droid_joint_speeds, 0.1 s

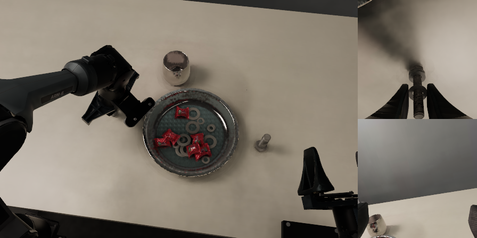R joints 11 1 -1 18 5 1, 180 -257 249, 98 20 4, 20 -93 -31, 100. L joints -20 109 -64 16 52 85, 319 192 46, 12 22 -97, -85 53 2, 18. Camera -13 -19 741, 42 6 -91, 13 -99 0

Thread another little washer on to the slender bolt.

[0.00, 0.00, 0.00, 0.00, 0.00, 0.00, 0.00, 0.01, 0.04, -0.01, -0.02, -0.02, -0.02, 0.69]
